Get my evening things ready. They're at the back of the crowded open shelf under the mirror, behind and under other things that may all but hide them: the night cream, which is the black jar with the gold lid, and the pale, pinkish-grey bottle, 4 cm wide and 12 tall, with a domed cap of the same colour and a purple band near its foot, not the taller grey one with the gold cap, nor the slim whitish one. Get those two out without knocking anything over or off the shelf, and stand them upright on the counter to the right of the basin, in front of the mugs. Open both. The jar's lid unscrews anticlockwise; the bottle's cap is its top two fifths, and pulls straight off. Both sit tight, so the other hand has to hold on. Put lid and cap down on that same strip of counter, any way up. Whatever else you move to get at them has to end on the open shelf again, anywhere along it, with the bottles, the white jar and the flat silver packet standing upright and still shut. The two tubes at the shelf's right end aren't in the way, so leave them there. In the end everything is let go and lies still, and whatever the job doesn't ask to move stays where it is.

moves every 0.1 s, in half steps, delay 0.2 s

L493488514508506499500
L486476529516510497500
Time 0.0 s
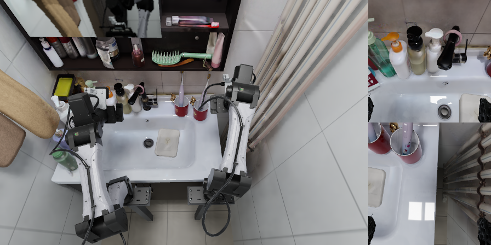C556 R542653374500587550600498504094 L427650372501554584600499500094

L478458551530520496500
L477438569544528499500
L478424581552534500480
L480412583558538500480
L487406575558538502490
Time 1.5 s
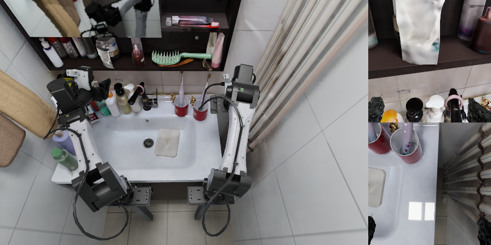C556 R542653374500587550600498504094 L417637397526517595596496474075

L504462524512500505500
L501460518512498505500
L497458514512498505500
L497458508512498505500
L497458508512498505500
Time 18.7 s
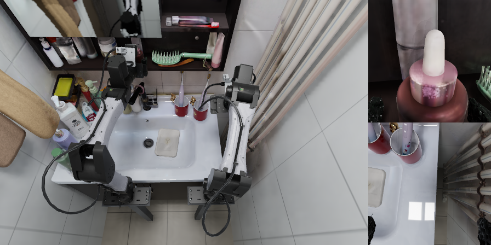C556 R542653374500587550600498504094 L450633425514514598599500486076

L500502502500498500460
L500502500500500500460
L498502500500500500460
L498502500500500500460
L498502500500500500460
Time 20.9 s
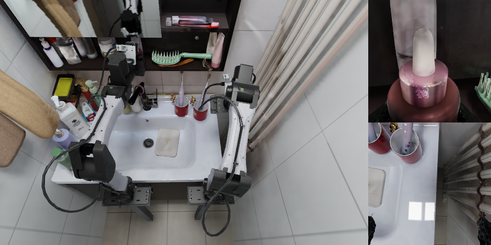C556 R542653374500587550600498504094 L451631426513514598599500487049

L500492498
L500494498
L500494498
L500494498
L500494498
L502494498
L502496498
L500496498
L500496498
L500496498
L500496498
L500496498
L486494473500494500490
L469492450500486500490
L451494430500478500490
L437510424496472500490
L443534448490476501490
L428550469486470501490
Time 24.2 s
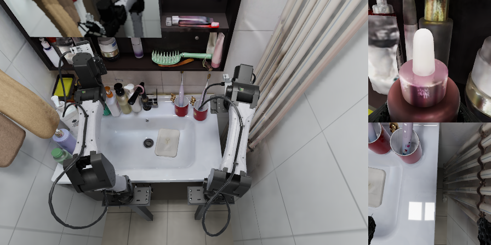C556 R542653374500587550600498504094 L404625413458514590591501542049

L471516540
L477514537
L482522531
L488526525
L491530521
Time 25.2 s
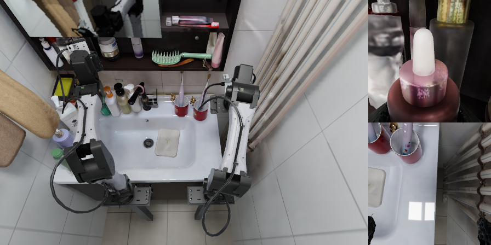C556 R542653374500587550600498504094 L398626419457511589590500544049

L491546515
L491544515
L491546515
L491546515494500500490
L491542515494500500490
L495532514
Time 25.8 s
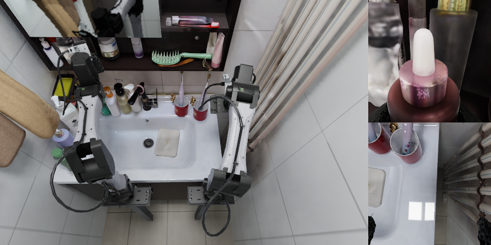C556 R542653374500587550600498504094 L398629419457511590590499543049

L497516508
L500504502498500500517
L500506500498500500517
L500506500498500500515
L500508500
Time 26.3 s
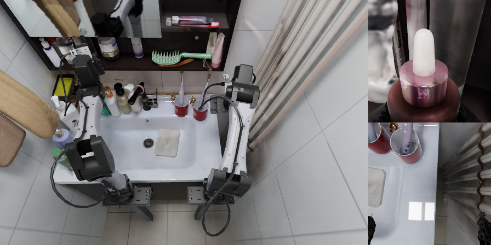C556 R542653374500587550600498504094 L397633421457513589590500543057

L500512500
L500512500
L500512500
L500512500
L500512500
L500512500
L500512500
L500510500
L500510500
L500508500
L500504500
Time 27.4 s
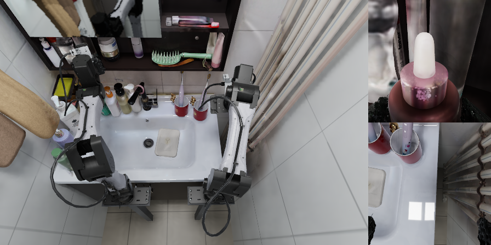C556 R542653374500587550600498504094 L397633421457513590590500543064

hold
hold
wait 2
L512498477
L523496453
L541488433
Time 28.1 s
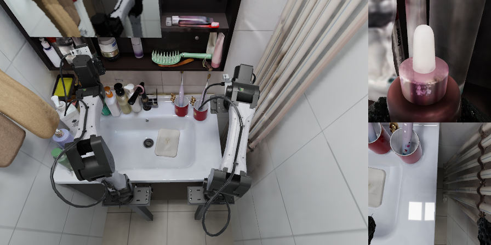C556 R542653374500587550600498504094 L397634421457514589590500543064

L556478420502504502500
L571470431504510502500
L580464441506514502500
L587464456508518503500
L593470466506522502500
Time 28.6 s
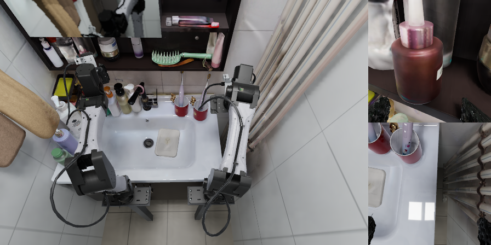C556 R542653374500587550600498504094 L405636411461517591592500539064

L584474474506520500500
L586472476506522500500
L590472474506524500500
L596470472506526500500
L598468471506528500500
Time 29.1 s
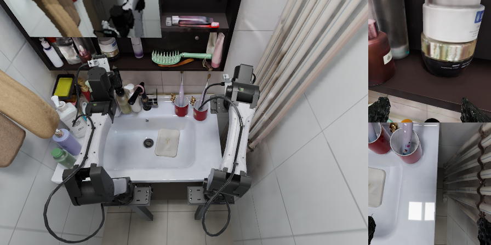C556 R542653374500587550600498504094 L421635408474516595597501526064

L598468471506530500500
L588472472506526498500
L580472475508524499500
L570472479508522499500
L550472479508516499500
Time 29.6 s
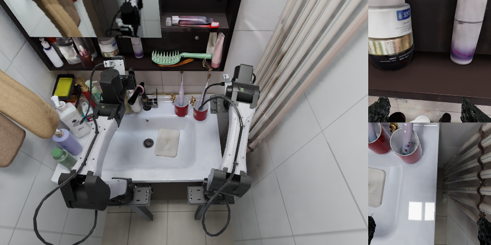C556 R542653374500587550600498504094 L439633407491517598600501509064

L537470490508512499500
L530470500508510499500
L526470502508508499500
L522470507508506499500
L517464511510506499500
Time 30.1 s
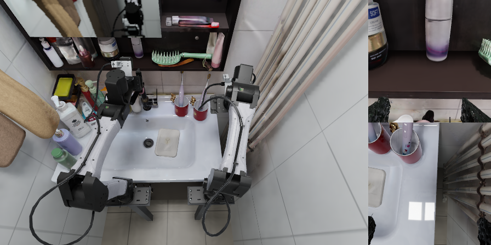C556 R542653374500587550600498504094 L446634407499517598600501501064

L515456513512504499500
L513450513514504497500
L511440513516504497500
L511438513518504497500
L511436511518504497500
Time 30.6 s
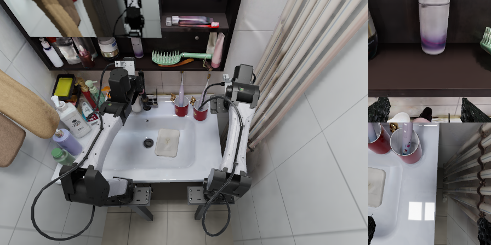C556 R542653374500587550600498504094 L448638410500521598600502500064

L512436505518504497500
L510434501518504495500
L510432499520502495500
L510434499518502495500
L508436499518502495500
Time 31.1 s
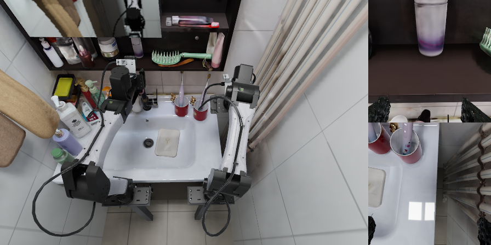C556 R542653374500587550600498504094 L448638411501522598600502499064

L504444498516502497500
L506464498512502497500
L504482496506502498500
L504490496
L504494496
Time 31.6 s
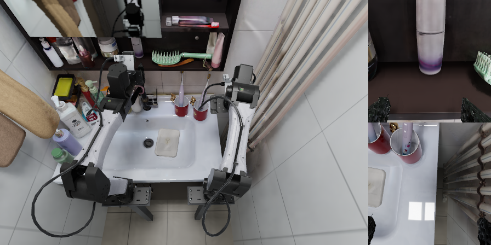C556 R542653374500587550600498504094 L448631412501515599600501499064

L502496496
L502496496
L500496496
L500496496
L498496496
L498496498
L498496498
L498496498
L498496498
L498496498
L498498498
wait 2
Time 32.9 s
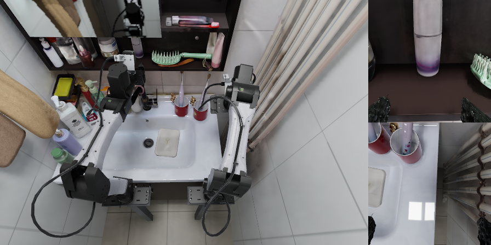C556 R542653374500587550600498504094 L449630412502514599600501498064

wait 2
L498504524
L497508546
L497514572500498500500
L496532590
L492542592494496502500
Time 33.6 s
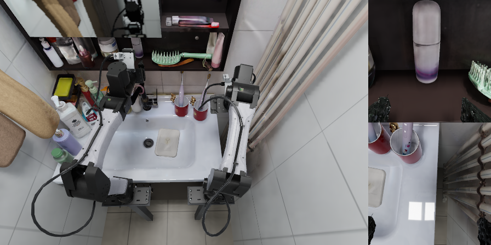C556 R542653374500587550600498504094 L450627414503511599600500497064

L490536584494496500500
L491520578
L493514578
L491518568
L492528558
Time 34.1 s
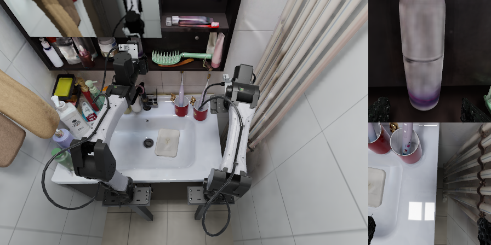C556 R542653374500587550600498504094 L450630428502513599600500498064

L491524547
L489522541
L490524533
L488524527
L489524521
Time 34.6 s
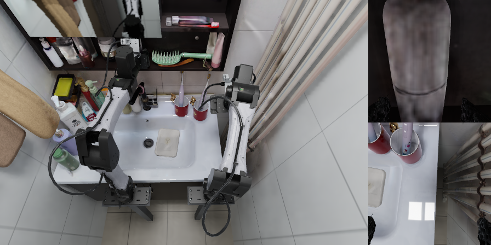C556 R542653374500587550600498504094 L450630435502513599600500498064

L489524521
L489524521
L489524521
L491522517498498502460
L497520510496498502460
L500512504498500500460
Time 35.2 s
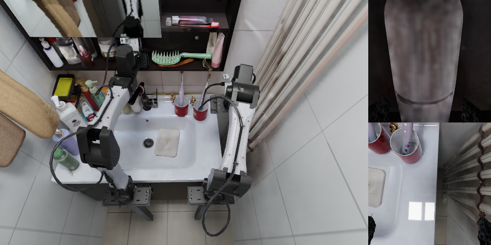C556 R542653374500587550600498504094 L449631437501513599600500499055

L500512502498500500463
L500510502498500500463
L500510502498500502463
L499510486
L498506470
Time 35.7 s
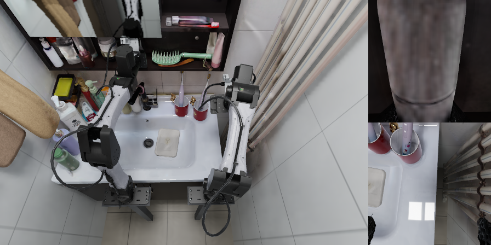C556 R542653374500587550600498504094 L449632438501513599600500499038

L498508472
L499506460
L499506454
L499504450494500502490
L499504456494500502490
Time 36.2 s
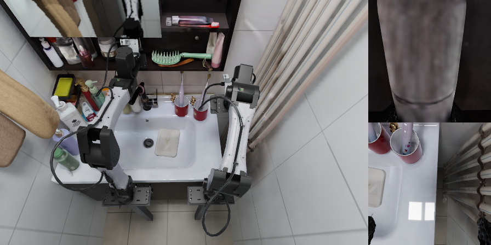C556 R542653374500587550600498504094 L449632437501511599600500499038

L501504460494500502490
L501502460494500502490
L501502456494500502490
L501500454494500502490
L503500454
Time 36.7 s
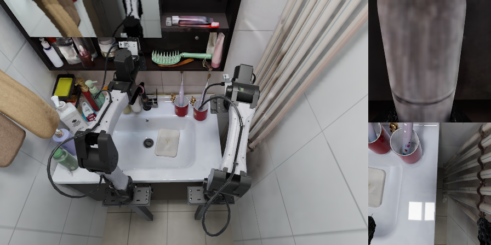C556 R542653374500587550600498504094 L449632433501511599600500499038

L503500460
L504500466
L504498470
L504500472
L504500472
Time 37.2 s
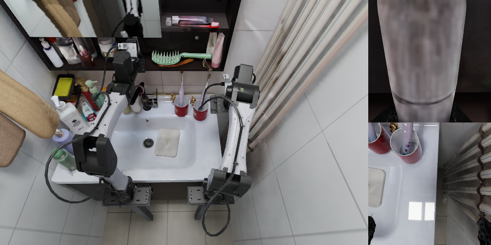C556 R542653374500587550600498504094 L448632431501512599600500499038

L504498472
L502500476
L501498486
L502498494
hold
hold
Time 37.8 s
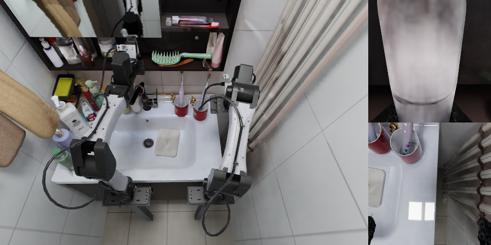C556 R542653374500587550600498504094 L448632427501514599600500499038

hold
hold
hold
hold
L500496474
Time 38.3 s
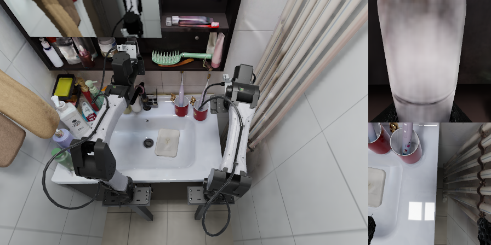C556 R542653374500587550600498504094 L448632427501514599600500499038

L500492446
R498506502496508504500 L501492422
R498514504493516508500 L502492414500502500490
R495524508487526513500 L513504427500506500490
R493534512481536517500 L524518440500510500490
R493540512479540521500 L543538457500518500490
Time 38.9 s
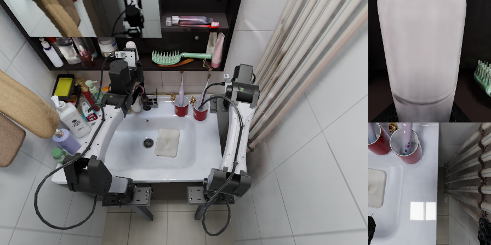C556 R542653374500587549600500500094 L450630414503514599600500497038

R495540508477544518500 L558550470500526500490
R500528500483538515500 L551534483502524498490
R498524496483534513500 L559520486508528497490
R498522496483532511500 L565506482514532495490
R498526496481532513500 L576510477516536495490
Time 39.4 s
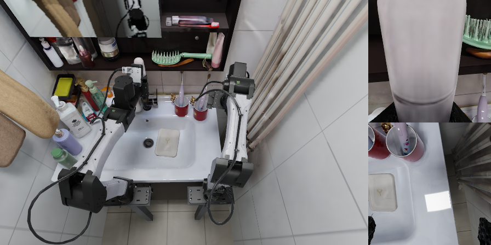C556 R540659378498591540597511480094 L457642405512521597599501487038

R498522496483526509500 L563496484516530495490
R500520496485526509500 L563498486517530493490
R498518496485526509500 L565500484519532493490
R496522498483528511500 L576512479517536493490
R494520496483524509500 L561502484517530493490
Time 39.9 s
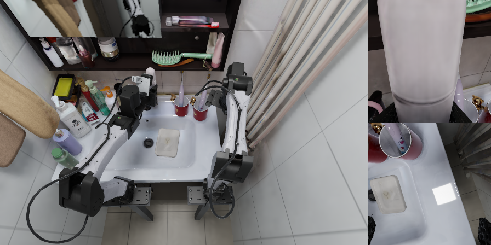C556 R539663379497594534592516465094 L468651401528522593596500471038

R494520498483524511500 L563498486519530493490
R492518497483526513500 L565504488519532491490
R492520497483528513500 L575520485517536493490
R492514497485524511500 L561516492512530495490
R490514497487524513500 L562524496512530495490
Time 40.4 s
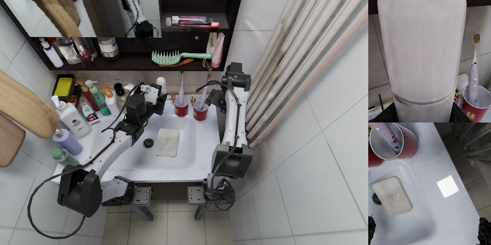C556 R539667381495596527585518451094 L479659397544519588589499455038

R488514497485524515500 L564526496513530493490
R488518499485528517500 L575542491511534493490
R488514499485522515500 L561530492510528495490
R488514497485524515476 L559526494513528493490
R486514497485526515476 L560524496515530491490
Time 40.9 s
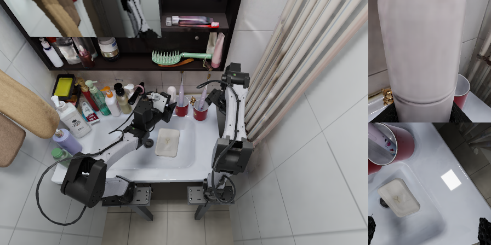C556 R538671382493597522576520439094 L489670394558520579581498441038

R486518497483528517487 L569540495513532493490
R488514497485522515500 L555532492510528495490
R488516497485524515500 L555528492513528493490
R486516497483526517500 L557528494515530491490
R486520497483528519500 L567546493513532491490
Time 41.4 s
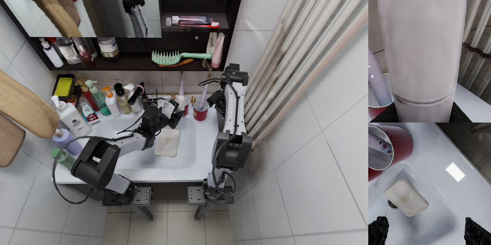C556 R537674384489598518567521428071 L499681392569520570572497430038

R488516497483524517500 L553538490511528493490
R488516495483524517500 L551532487513528493490
R490518495483526517500 L555528490515530491490
R490520497481530517500 L563546490513532491490
R492518495483526515500 L553534492511528493490
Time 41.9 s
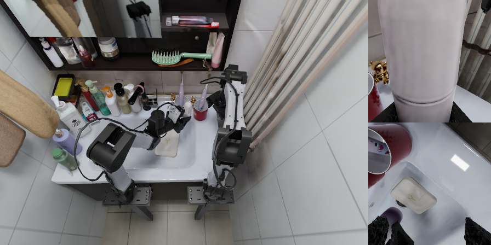C556 R535677385484598514556521419071 L508692391578519560561497421038

R492520497481526517500 L554520496515528489490
R492520497481528517500 L562508502519530487490
R492524499481532519500 L570526503517532487490
R492518497483526515500 L554522498513526489490
R490522497481530519500 L546526497513522491490
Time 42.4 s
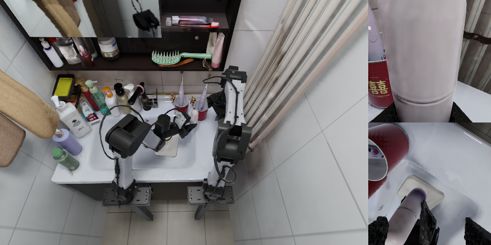C556 R534681387479597510542518411071 L517704390586520548549495413038

R490528499481532521500 L542522503515518489490
R492530499481530519500 L542522507515516491490
R490532499479532521500 L534528504511514493490
R488534499477532520500 L528522504511510493490
R488534497477532520500 L524520508511508491490
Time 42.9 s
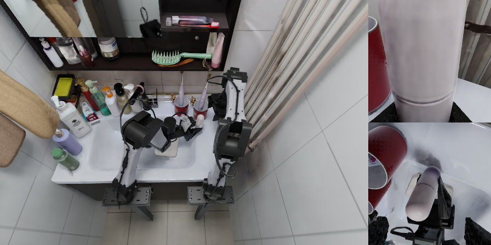C556 R534683388472596508527516405071 L524714389590519540541496409038

R490530495479526517500 L520514505509508493490
R490528493481524517500 L514510505509506493490
R490526493481524517500 L512504505509506493490
R490530493479526519500 L512506503509506493490
R490530493479524517500 L510508503506506494490
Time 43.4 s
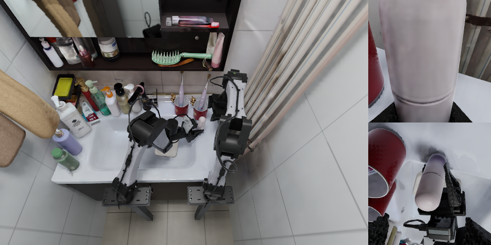C556 R533687390466594506513511401071 L526718390590518539540497408038

R490530493479524517500 L510512501506506494490
R490528493479524517500 L510514503506506494490
R491526491481522517500 L508516503506506494490
R493522489483516513500 L508516501504506494490
R493518487485512511500 L506516498502506496490
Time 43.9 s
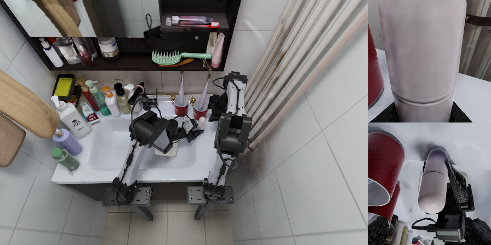C556 R532690392461592506501506400071 L527718390591516539540498408038

R495514488485508509500 L506516498502506498490
R495514486485506509500 L506516498500506498490
R495514484485506509500 L506516498500506498490
R495512484487506509500 L504516498
R495510484487504507500 L500516496
